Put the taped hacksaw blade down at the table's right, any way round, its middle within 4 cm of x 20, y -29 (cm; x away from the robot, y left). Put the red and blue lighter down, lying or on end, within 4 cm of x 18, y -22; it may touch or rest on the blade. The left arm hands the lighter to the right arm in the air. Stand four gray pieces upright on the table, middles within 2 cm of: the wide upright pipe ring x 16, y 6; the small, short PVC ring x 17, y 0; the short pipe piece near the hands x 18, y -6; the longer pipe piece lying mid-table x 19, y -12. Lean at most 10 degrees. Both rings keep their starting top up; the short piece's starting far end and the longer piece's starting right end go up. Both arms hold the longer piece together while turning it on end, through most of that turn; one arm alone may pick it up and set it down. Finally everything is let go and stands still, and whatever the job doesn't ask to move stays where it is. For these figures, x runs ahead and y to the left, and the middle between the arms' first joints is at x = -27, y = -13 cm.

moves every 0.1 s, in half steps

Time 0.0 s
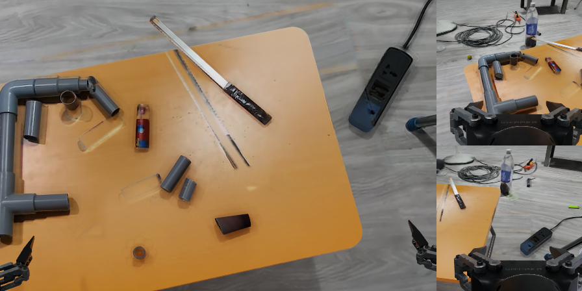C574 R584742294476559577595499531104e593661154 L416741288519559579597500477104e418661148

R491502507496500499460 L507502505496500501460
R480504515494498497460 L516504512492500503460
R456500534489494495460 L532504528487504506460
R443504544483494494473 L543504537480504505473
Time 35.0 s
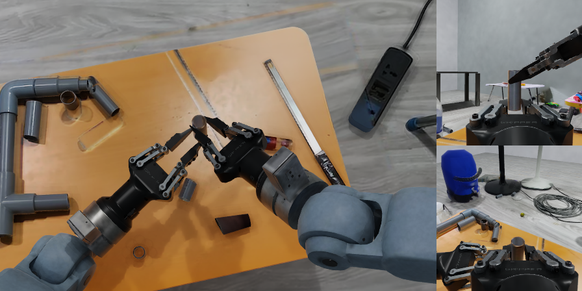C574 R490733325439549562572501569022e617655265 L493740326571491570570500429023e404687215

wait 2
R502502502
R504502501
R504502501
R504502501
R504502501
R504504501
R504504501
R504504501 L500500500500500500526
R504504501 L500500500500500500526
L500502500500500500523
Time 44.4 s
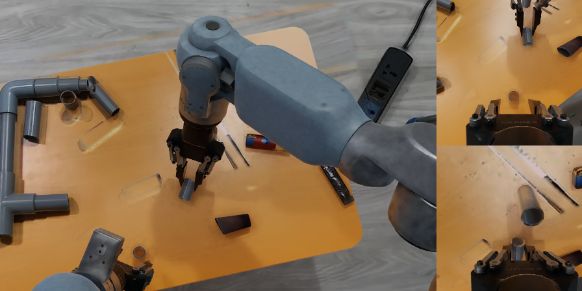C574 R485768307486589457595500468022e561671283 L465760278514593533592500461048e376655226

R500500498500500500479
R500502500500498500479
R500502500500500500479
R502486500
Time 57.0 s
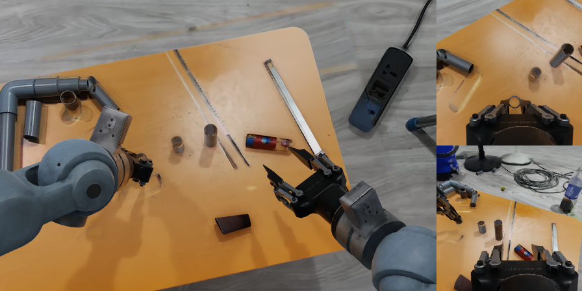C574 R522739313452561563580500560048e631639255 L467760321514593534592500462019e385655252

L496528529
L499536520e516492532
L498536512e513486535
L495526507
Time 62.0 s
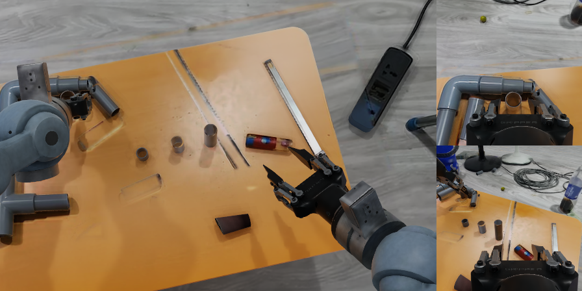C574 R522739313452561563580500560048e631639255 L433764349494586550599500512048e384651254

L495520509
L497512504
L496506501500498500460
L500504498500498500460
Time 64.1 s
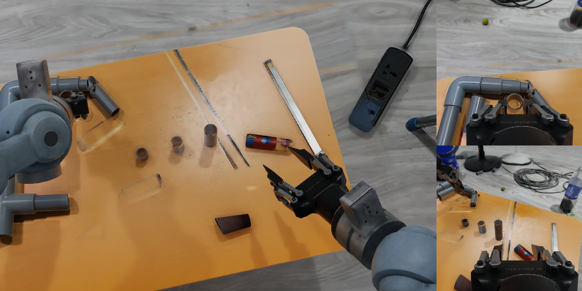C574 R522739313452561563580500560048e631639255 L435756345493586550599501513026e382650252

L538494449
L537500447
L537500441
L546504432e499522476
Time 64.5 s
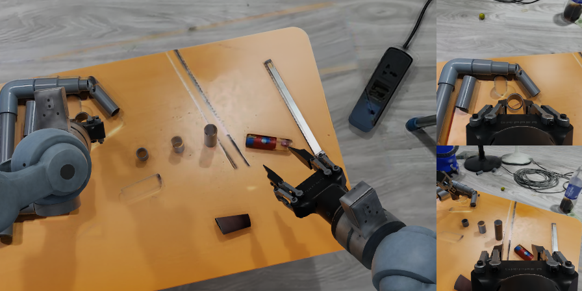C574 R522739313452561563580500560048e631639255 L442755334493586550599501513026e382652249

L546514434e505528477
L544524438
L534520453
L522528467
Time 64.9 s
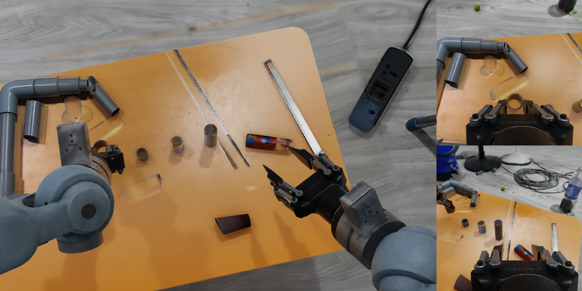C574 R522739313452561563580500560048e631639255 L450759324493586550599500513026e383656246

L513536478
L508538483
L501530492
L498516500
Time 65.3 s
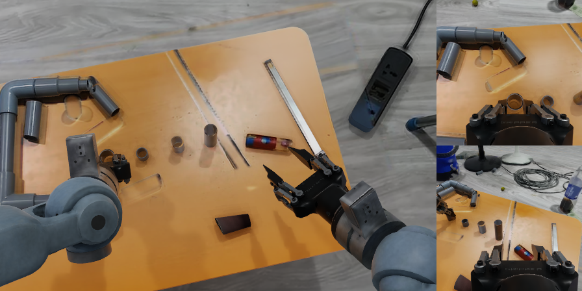C574 R522739313452561563580500560048e631639255 L451765322493587550599500513026e385659246

L498510498
L500504498500500500523
L502502498500500500523
L502502498500500500520
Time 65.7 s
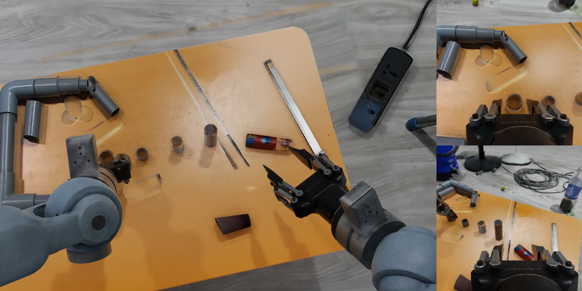C574 R522739313452561563580500560048e631639255 L451765322493586550599500513045e385659246

L502502498500500500506
hold
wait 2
L499494494
L501486492
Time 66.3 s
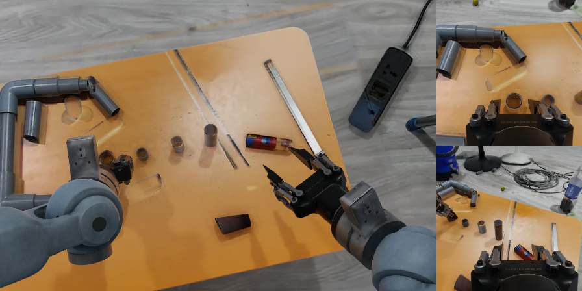C574 R522739313452561563580500560048e631639255 L451765321493586550599500513047e385659246

L501466480
L502450471e479486475
L497430464e471478465
L494422456
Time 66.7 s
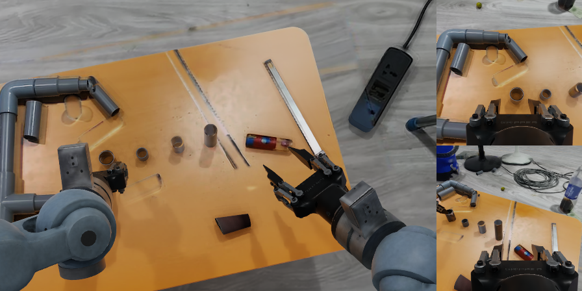C574 R522739313452561563580500560048e631639255 L450757316493586550599501513047e381656242

L488416453
L488414451
L490432467
L495454480
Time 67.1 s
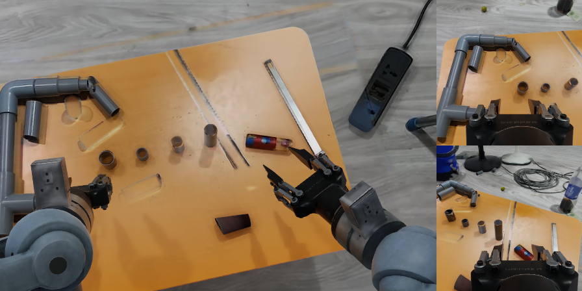C574 R522739313452561563580500560048e631639255 L447741306493587549599501513047e374647235

L499478492
L500490500
L500496502
L500496502
L500496502
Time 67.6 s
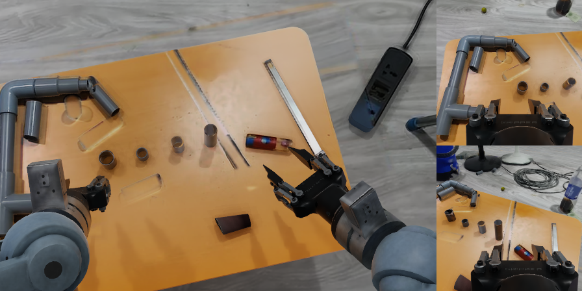C574 R522739313452561563580500560048e631639255 L447739306493587550599500513047e373646234

hold
hold
hold
hold
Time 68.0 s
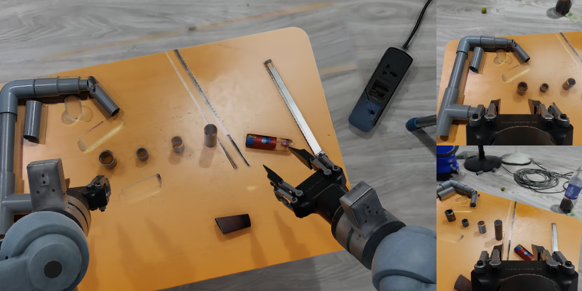C574 R522739313452561563580500560048e631639255 L447739306493587550599500513047e373646234

hold
hold
hold
hold
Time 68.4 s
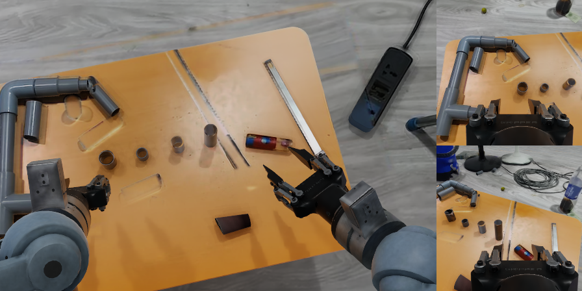C574 R522739313452561563580500560048e631639255 L446739306493587550599500513047e373646234

hold
hold
hold
hold
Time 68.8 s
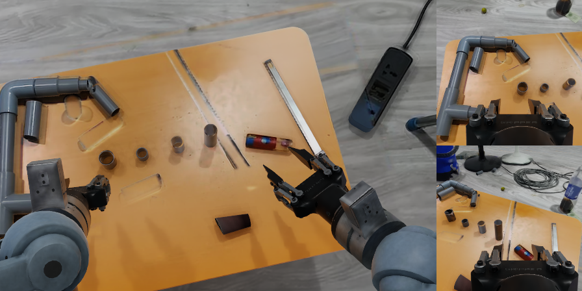C574 R522739313452561563580500560048e631639255 L446739306493587550599500513047e373646234

done
